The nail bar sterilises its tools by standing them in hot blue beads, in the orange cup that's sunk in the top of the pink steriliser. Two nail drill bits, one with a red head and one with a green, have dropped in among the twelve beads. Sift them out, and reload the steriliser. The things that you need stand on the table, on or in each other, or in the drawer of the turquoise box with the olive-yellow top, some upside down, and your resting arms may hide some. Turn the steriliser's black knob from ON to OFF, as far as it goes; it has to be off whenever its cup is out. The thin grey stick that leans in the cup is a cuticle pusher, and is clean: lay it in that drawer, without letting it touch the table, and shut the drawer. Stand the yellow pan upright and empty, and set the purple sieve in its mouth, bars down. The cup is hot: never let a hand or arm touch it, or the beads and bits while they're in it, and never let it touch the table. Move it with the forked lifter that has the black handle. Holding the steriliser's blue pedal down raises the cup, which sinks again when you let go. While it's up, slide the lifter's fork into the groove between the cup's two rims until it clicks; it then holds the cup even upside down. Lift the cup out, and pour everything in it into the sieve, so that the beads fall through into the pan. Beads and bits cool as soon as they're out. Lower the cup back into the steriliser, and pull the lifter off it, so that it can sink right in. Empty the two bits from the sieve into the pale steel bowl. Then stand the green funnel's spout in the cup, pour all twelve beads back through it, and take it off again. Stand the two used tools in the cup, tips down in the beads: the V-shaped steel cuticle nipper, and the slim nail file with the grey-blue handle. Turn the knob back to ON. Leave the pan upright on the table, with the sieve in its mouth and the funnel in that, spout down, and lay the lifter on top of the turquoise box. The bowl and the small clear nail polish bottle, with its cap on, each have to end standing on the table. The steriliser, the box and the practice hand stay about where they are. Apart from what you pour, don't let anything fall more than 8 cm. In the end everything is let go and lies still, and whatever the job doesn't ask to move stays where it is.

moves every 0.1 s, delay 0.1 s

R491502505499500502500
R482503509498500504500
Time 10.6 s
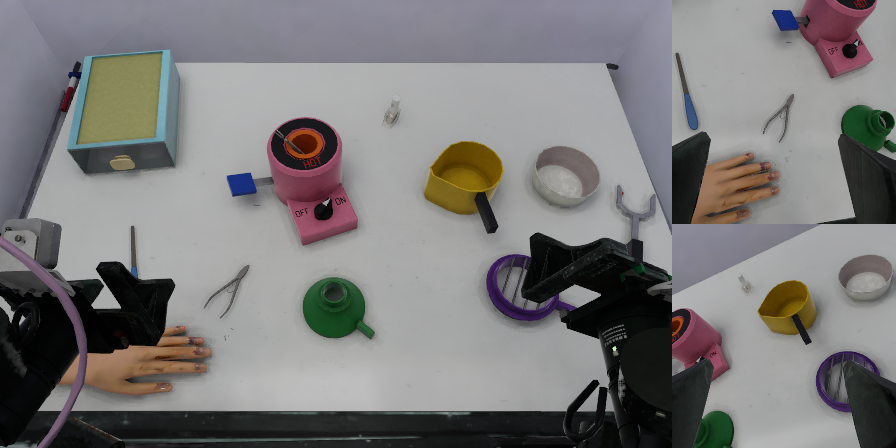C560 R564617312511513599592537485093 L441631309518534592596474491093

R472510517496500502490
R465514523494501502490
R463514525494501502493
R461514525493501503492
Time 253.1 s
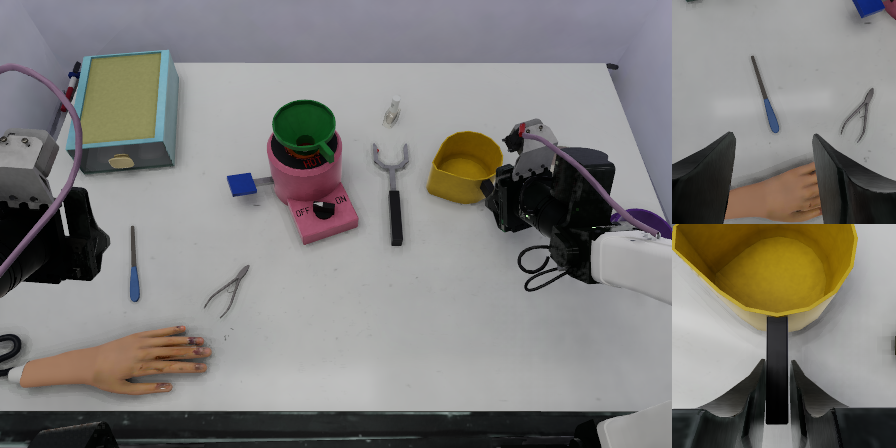C560 R565670363472554579594499534014 L423631324506558582600501493055

R498504498499499504490
R498503497498499504490
R499503496498499504490
R499503496497499504490
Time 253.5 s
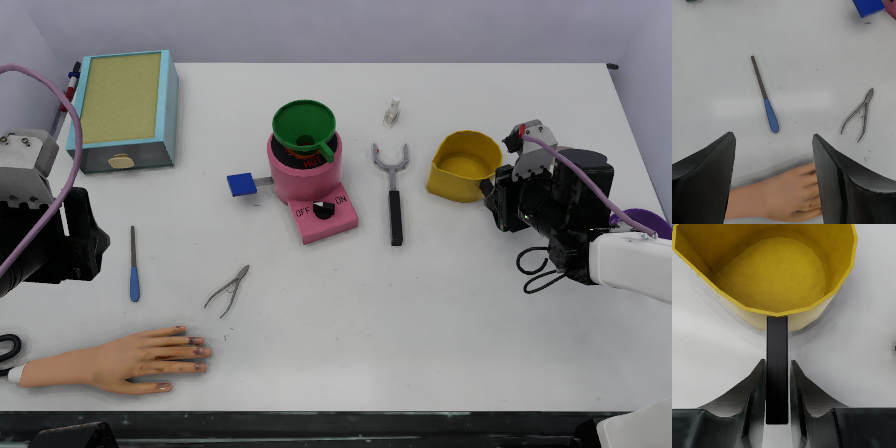C560 R565671363472553580594499534014 L423631324506558582600501493055

R499503497498499504490
R498503497498499503490
R498503497498499502490
R497502497
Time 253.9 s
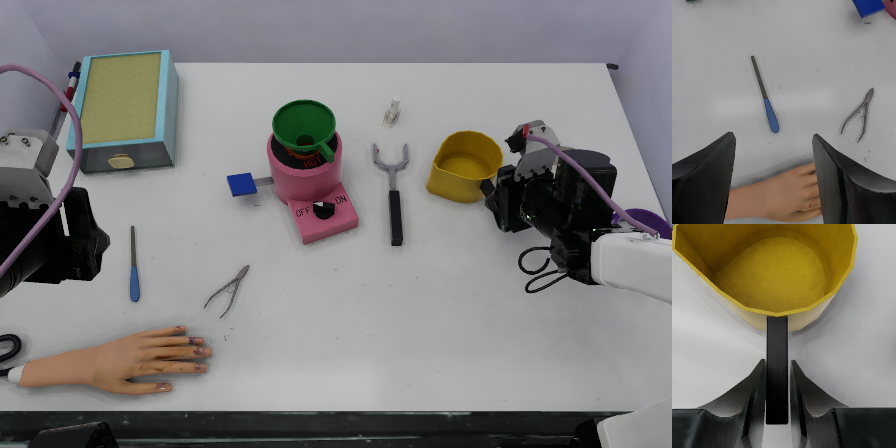C560 R565671363471553580594501534014 L423631324506558582600501493055

R498503497
R499503497
R500503498
R500503498
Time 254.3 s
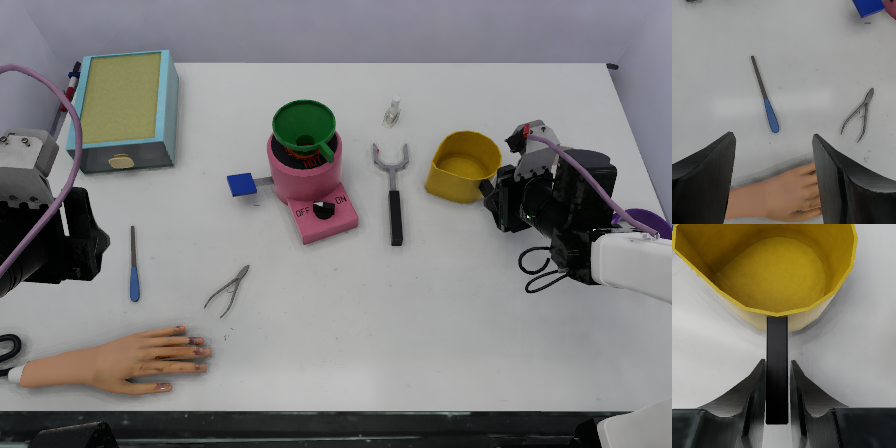C560 R564671363470553579594502534014 L423631324506558582600501493055

R500503498
R500503498
R500503498
R500503498
R500503498
R500503498
R500503498
R500503498
R500502498
R500502498
R500502498
R500502498
R500502498499500500517
R500502498499500500517
R500502498499500500516
R501498502
R501496504
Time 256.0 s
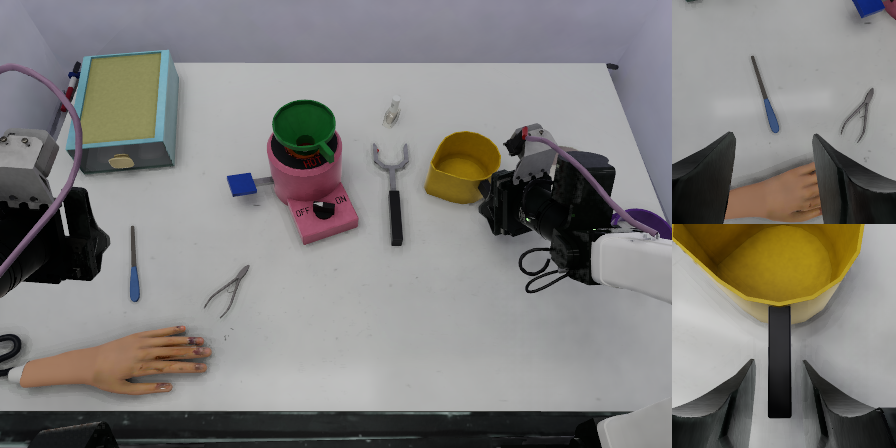C560 R564672362469555577594504535030 L423631324506558582600501493055

R501496504
R501496504
R501489501501500500500
R501482499499500500500
R507470493498499499500
R512457490498499499500
R525457487499501498500
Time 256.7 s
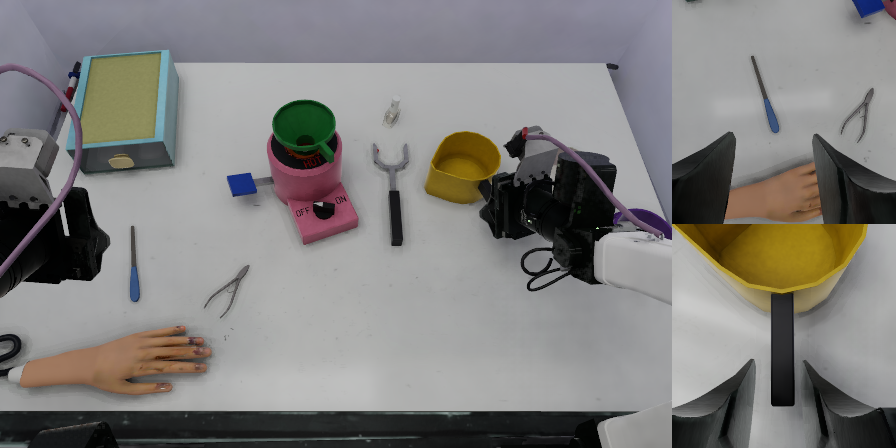C560 R564673360469558575594505534030 L423631324506558582600501493055

R534468482498502497500
R539486476495503497500
R529495479494501497500
R527494479496500497500
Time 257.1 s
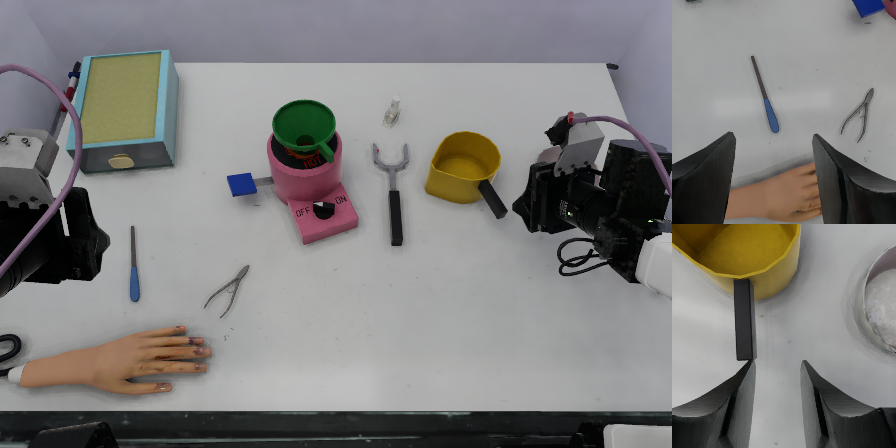C560 R576662355474559576596505528030 L423631324506558582600501493055

R529492479497500497500
R535489478498501497500
R529490482499501497500
R527493482498501497500
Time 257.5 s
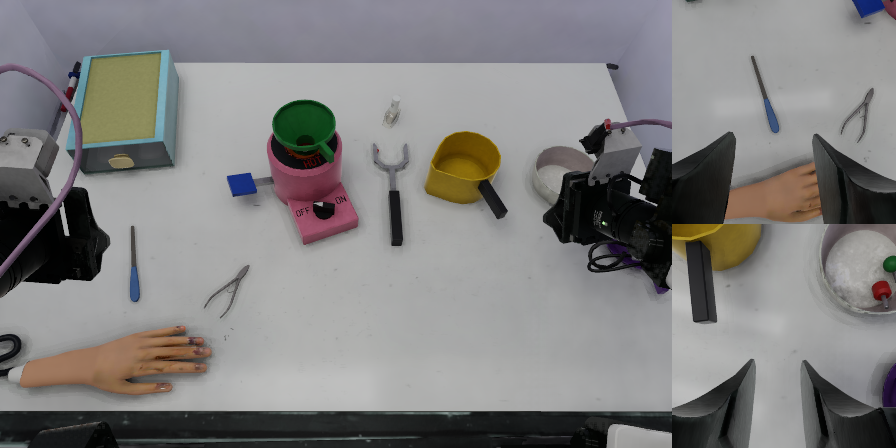C560 R587662350479563575597505523030 L423631324506558582600501493055

R528495482498500497500
R535495480498501497500
R530493484499501497500
R527493485500501497505
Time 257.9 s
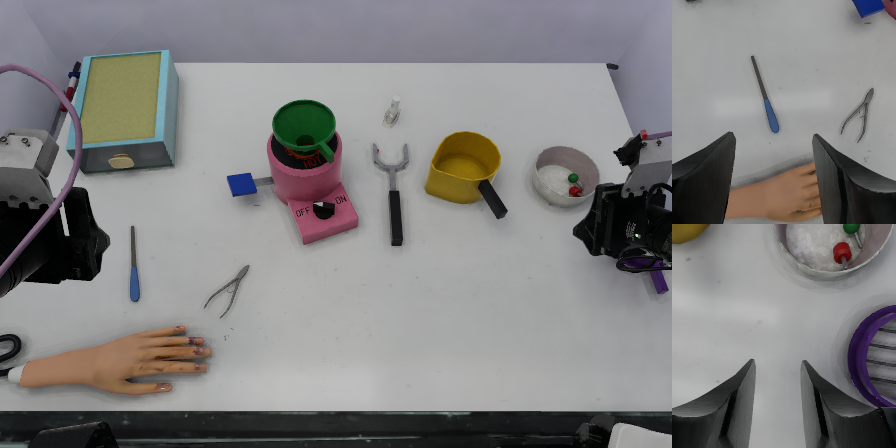C560 R596663345484565574598504518030 L423631324506558582600501493055

R528493486500501497505
R535494484500503497500
R532493487500503497500
R530495487500502497500
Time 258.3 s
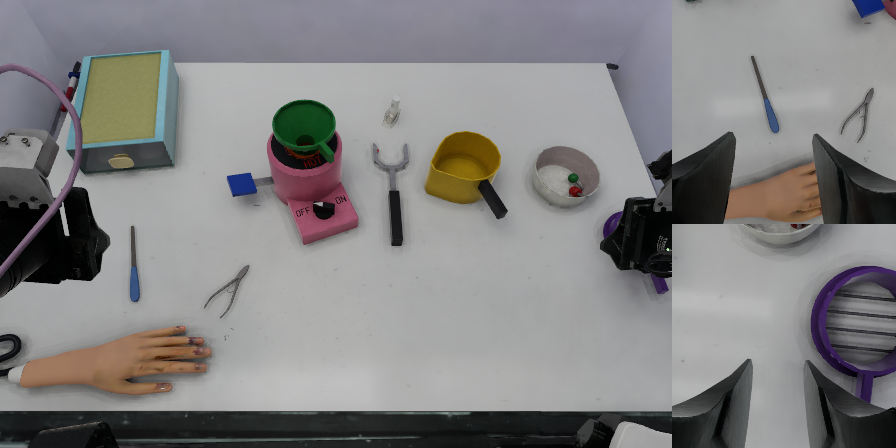C560 R608664339491568573599503510034 L423631324506558582600501493055

R527497489499501497500
R527499489499501498500
R526499489498501498500
R520497492499500499500
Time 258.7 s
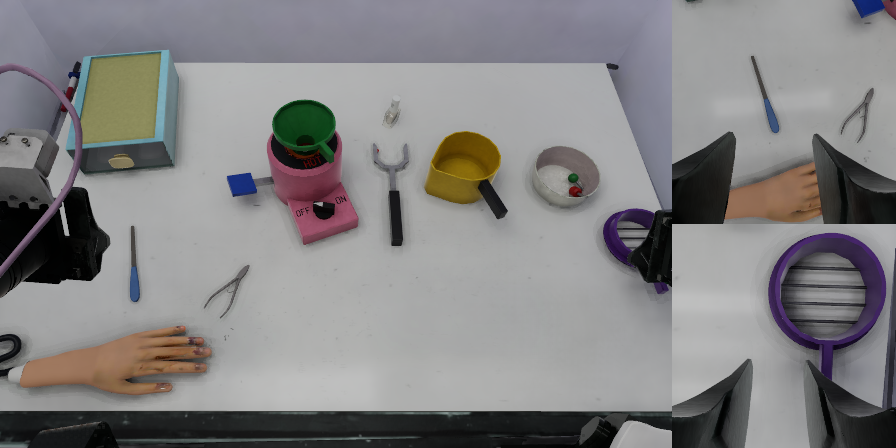C560 R616666335496569572600502504034 L423631324506558582600501493055

R512494497
R509494498
R508495498500498499500
R509495498
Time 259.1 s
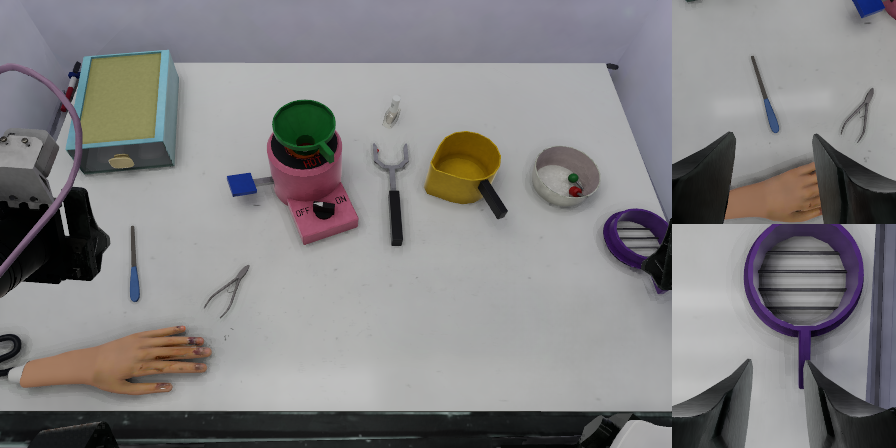C560 R622667332498570571600501502034 L423631324506558582600501493055

R510495498
R509494498500499499500
R509494498
R509494498
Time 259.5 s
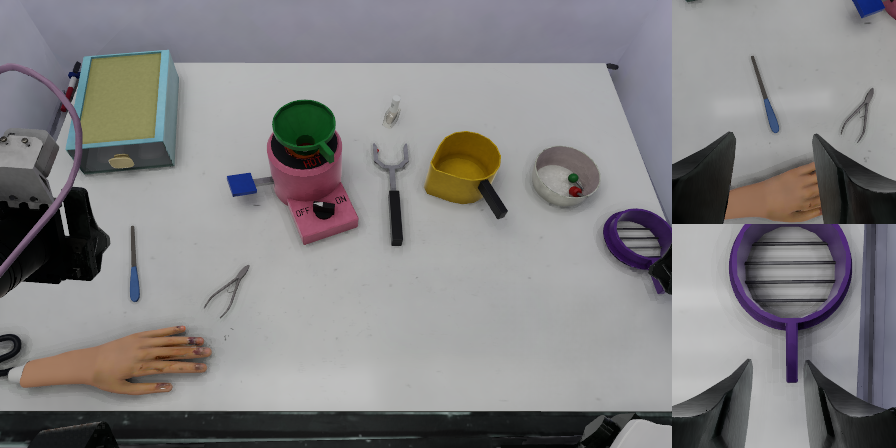C560 R624668330499571570600501500034 L423631324506558582600501493055

R507494500
R504493501
R501492502
R500492503
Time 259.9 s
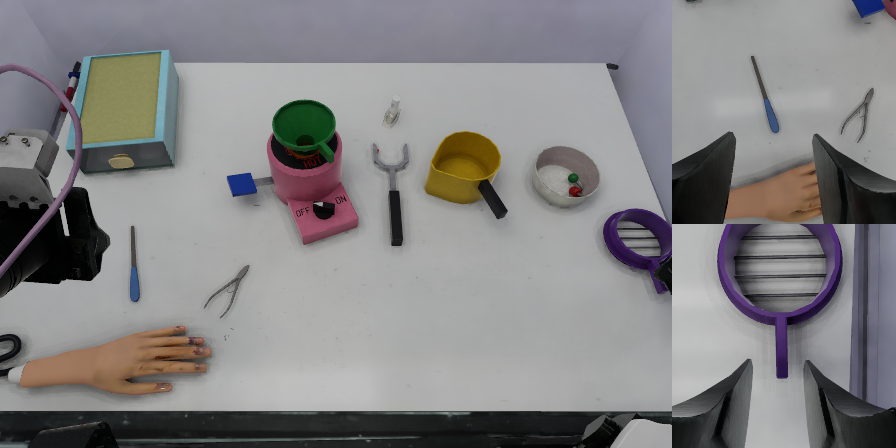C560 R626668329500572570600501499034 L423631324506558582600501493055

R500492503
R500492503
R500493502
R500496501
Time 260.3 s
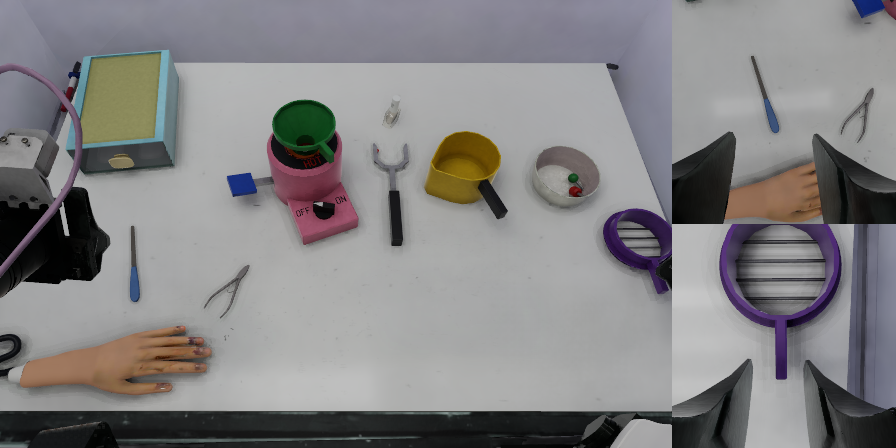C560 R626667330499571570600500501034 L423631324506558582600501493055

hold
hold
hold
hold
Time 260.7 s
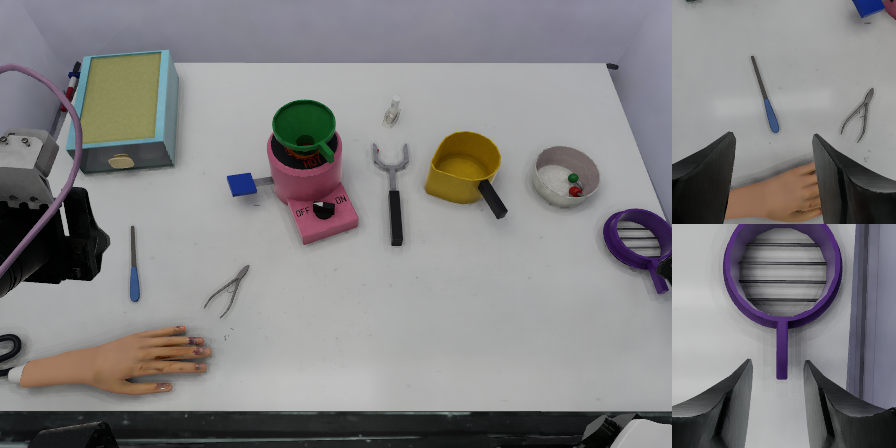C560 R626666330498571571600501502034 L423631324506558582600501493055

R501509500
R502517500
R502522500
R501525499
R500523499
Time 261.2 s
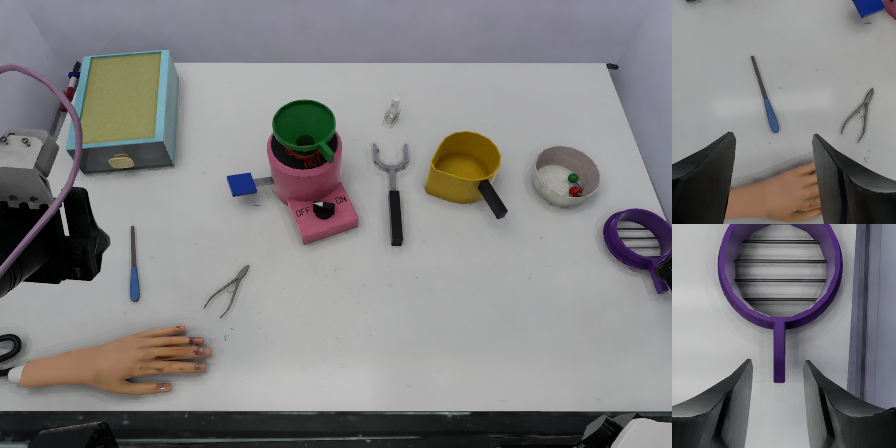C560 R627669330498571570600501502034 L423631324506558582600501493055

R501519500
R501516501
R500515501
R499514500
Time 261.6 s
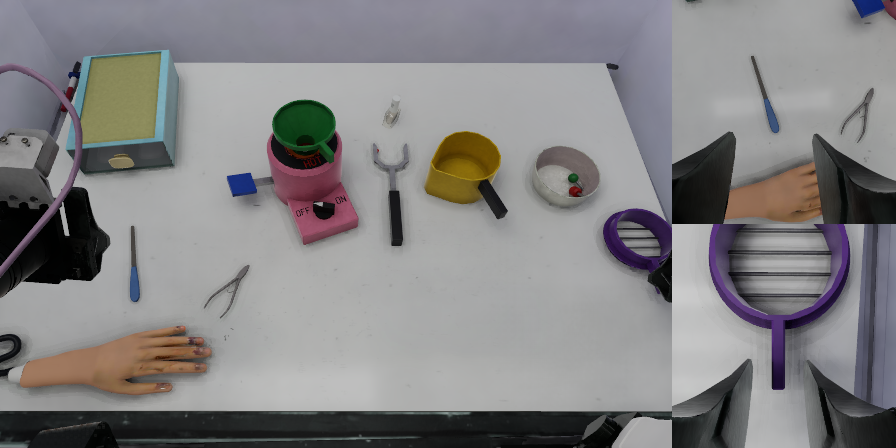C560 R627674330498571570600501502034 L423631324506558582600501493055

R499514499
R498515499
R499512499
R498510499
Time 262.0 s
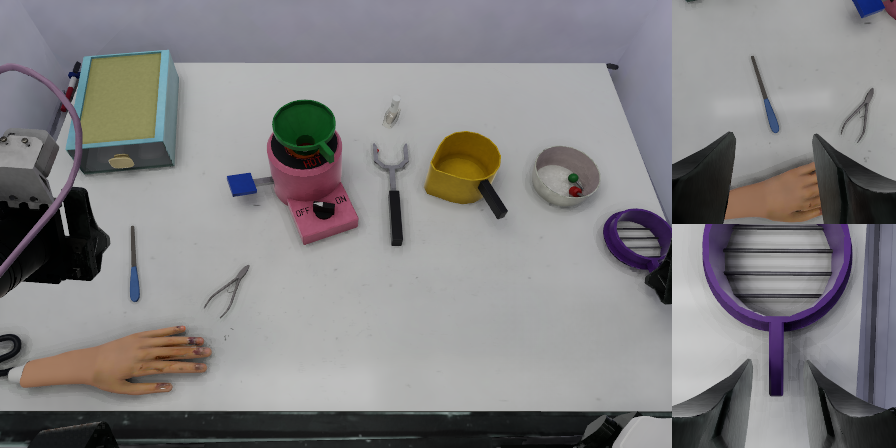C560 R627676330498571570600501502034 L423631324506558582600501493055

R498507499
R498507499
R497507498
R497507498
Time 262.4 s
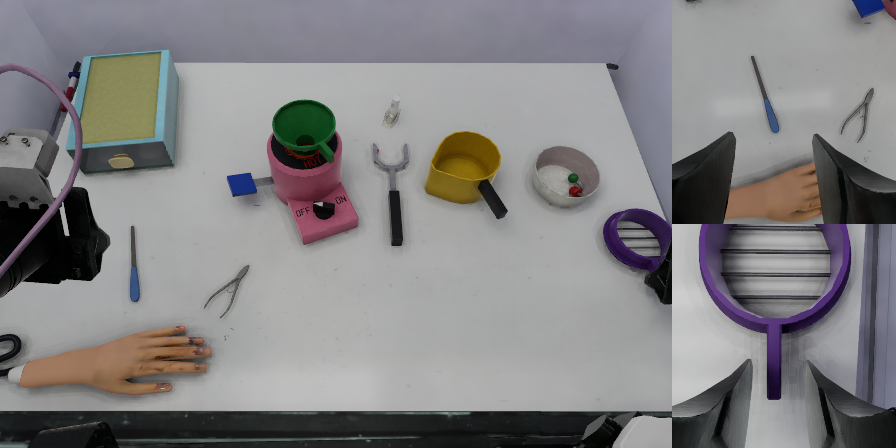C560 R627677330498571571600500502034 L423631324506558582600501493055

R497507498
R499504499
hold
hold
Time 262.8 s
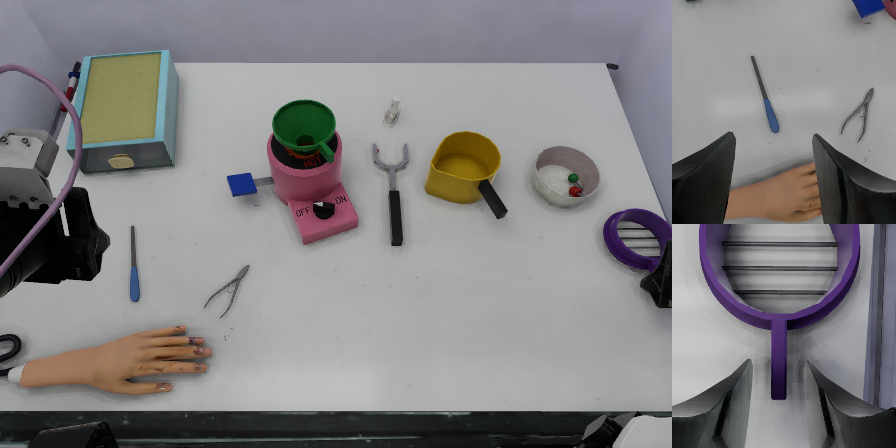C560 R627679330498571570600501502034 L423631324506558582600501493055

hold
hold
hold
R499500499499500500465
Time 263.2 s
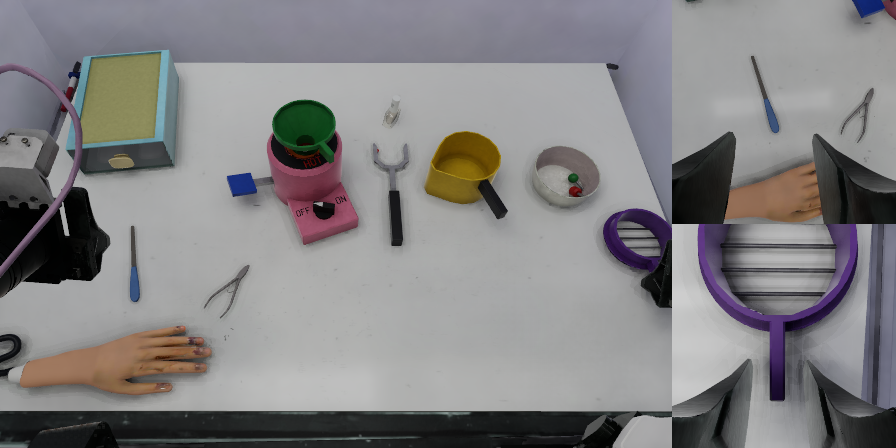C560 R627679330498571571600500502034 L423631324506558582600501493055

R499500500499500500465
R499500499499500500478
R500500499499501500490
R500500499499501500490
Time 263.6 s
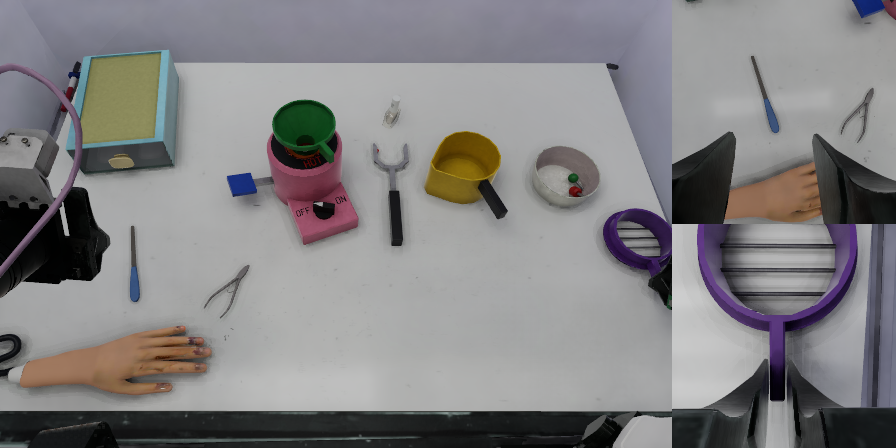C560 R627679330498571571600500502010 L423631324506558582600501493055

R500500499499501500490
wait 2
R501496499
R500491499
R500483499
R500475499
R502477501
R504479504
R504485505
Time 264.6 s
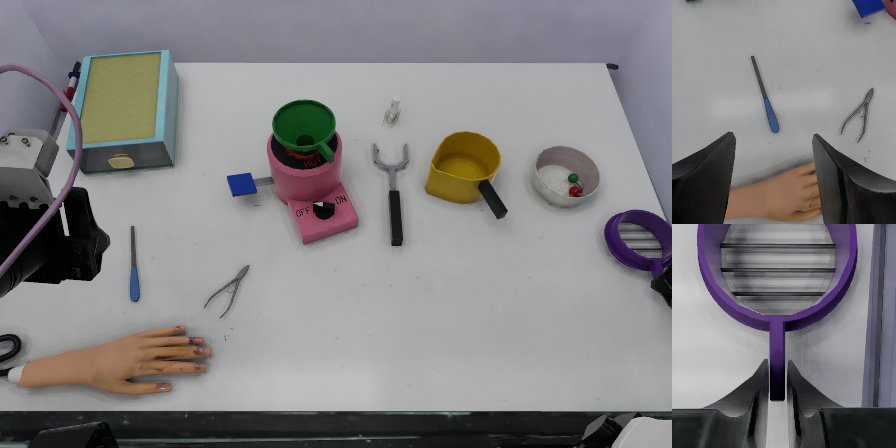C560 R626676328498572569600502501010 L423631324506558582600501493055

R504488505
R505487507503500498490
R506486507503500497490
R506487507504500497490
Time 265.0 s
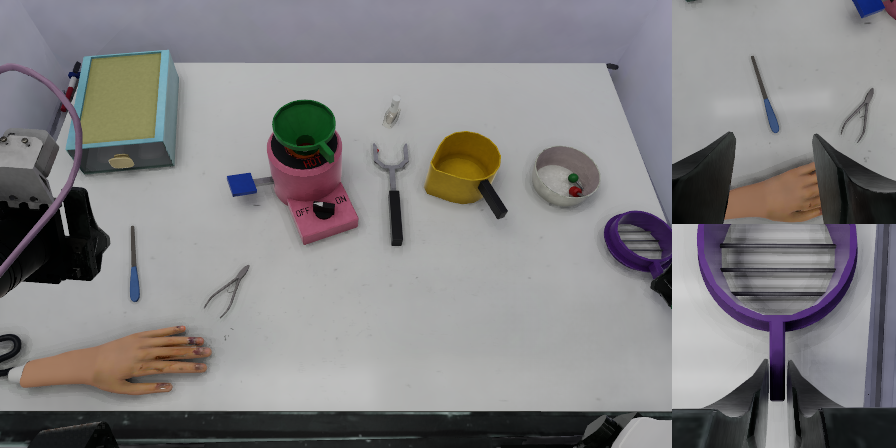C560 R626675328497573568600503501010 L423631324506558582600501493055

R504490506503500498490
R502495503
R501499502
hold
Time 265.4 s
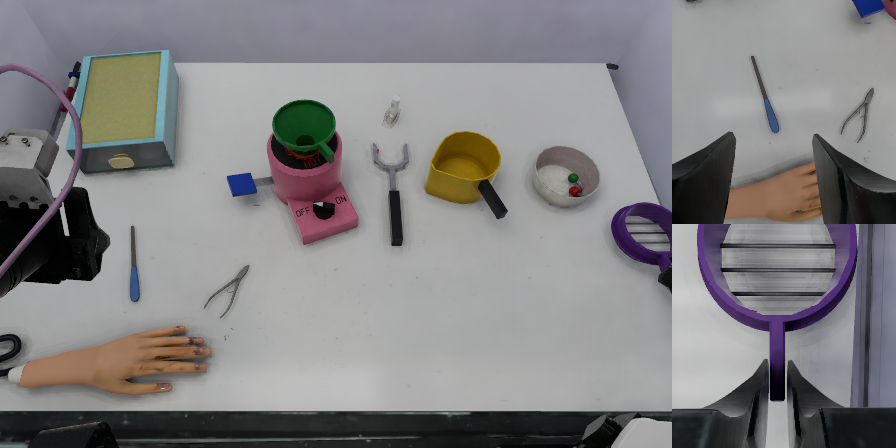C560 R627672329499571570600500501010 L423631324506558582600501493055

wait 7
R496494502
R492487503
R483468507500501500490
R475450510
R468440513500503499490
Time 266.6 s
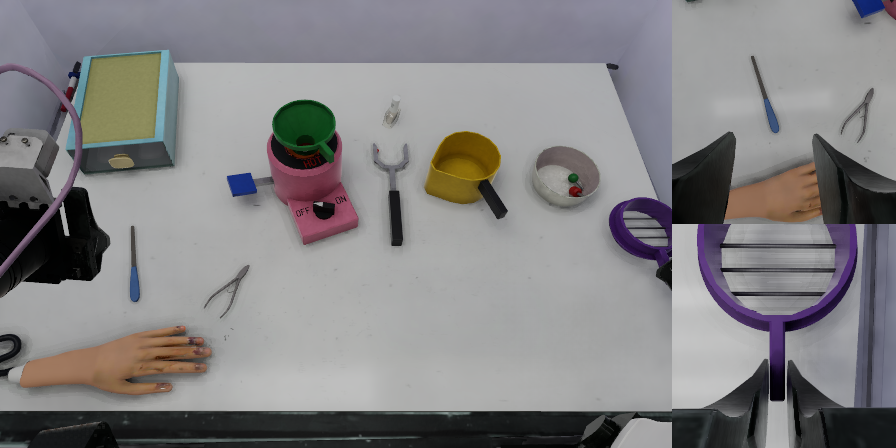C560 R624668331498571571600501502010 L423631324506558582600501493055

R464443513499506500490
R460467510496508502490
R459487507493510504490
R463499506493511503490
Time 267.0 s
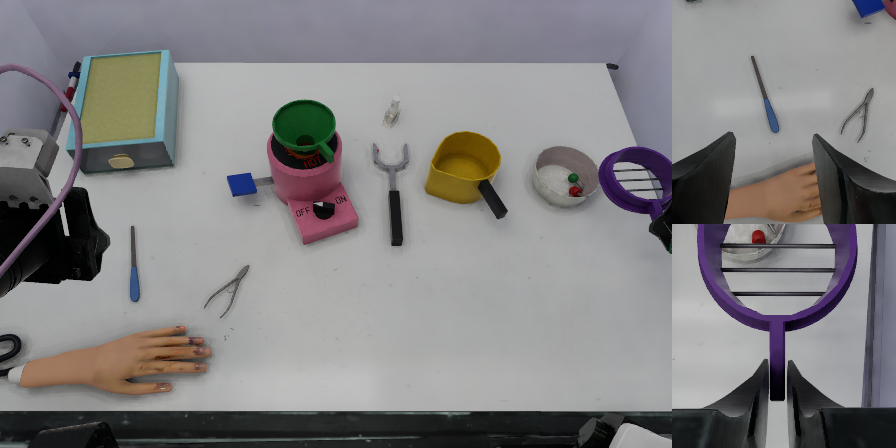C560 R612650339498567574600499504010 L423631324506558582600501493055

R466501508495512501490
R469499511498512499490
R469498514499513498490
R481497512501512498490
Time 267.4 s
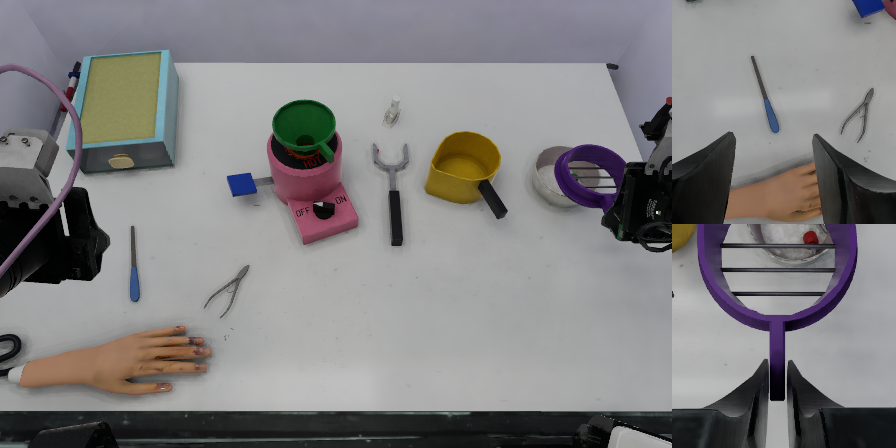C560 R597651343497572569600503502010 L423631324506558582600501493055

R482496515502512497490
R482497519503512497490
R475497524503512496490
R479496522503510497490
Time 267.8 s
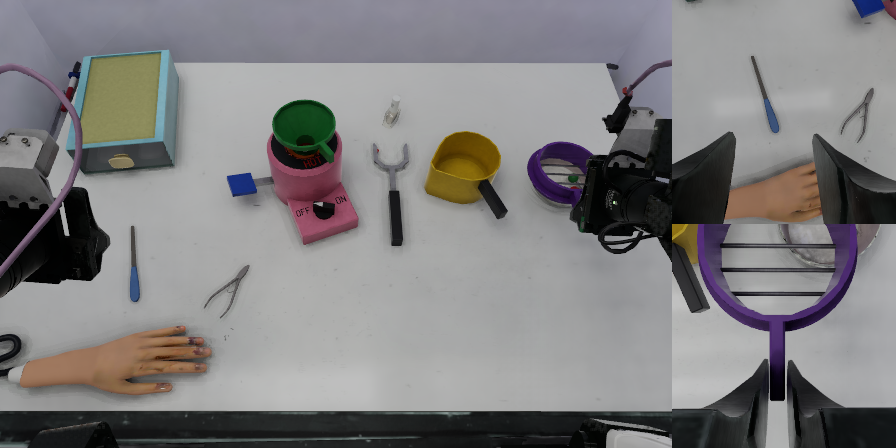C560 R586652345499574568600503498010 L423631324506558582600501493055

R481494523504511497490
R481493524505512497490
R475493526505511496490
R477494523505509496490
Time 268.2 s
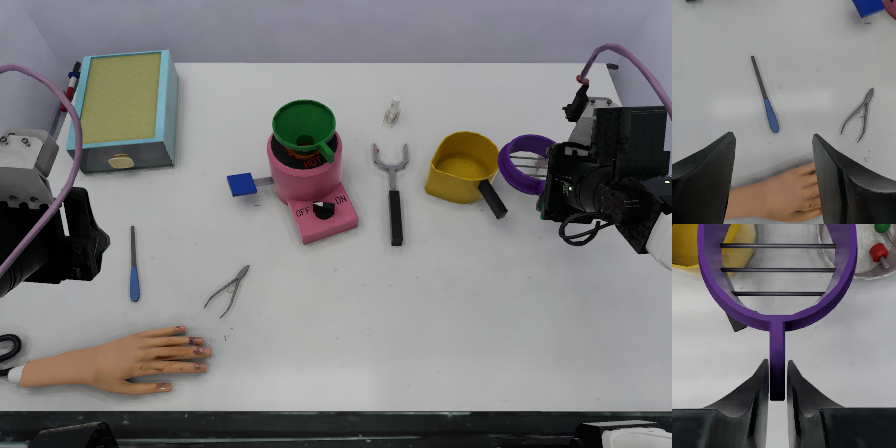C560 R575653350501574567600503495010 L423631324506558582600501493055

R479496523505510496490
R483497522505511496490
R481498523505510496490
R483498521505509497490
